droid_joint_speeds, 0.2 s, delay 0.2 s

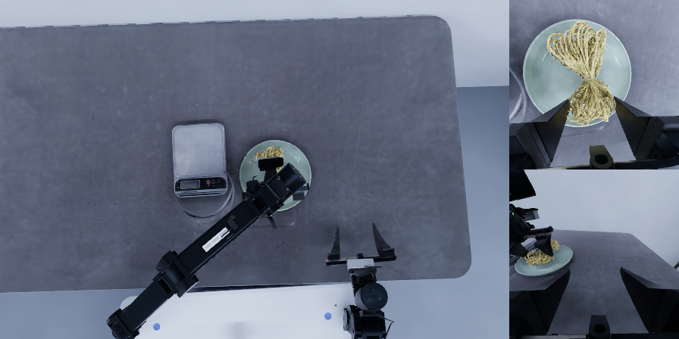R joints -1 2 2 -14 -3 -3, 236 -300 114, 97 4 -25, 6 -100 4, 88. L joints -52 140 133 -65 -5 -54, 357 -108 59, 23 -17 -96, 5 -98 19, 72. Camera 228 -41 1341, 14 0 -99, -3 -100 0

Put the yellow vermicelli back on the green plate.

[0.00, 0.00, 0.00, 0.00, 0.00, 0.00, 0.00, 0.00, -0.01, -0.14, 0.13, 0.00, 0.00, 0.25]
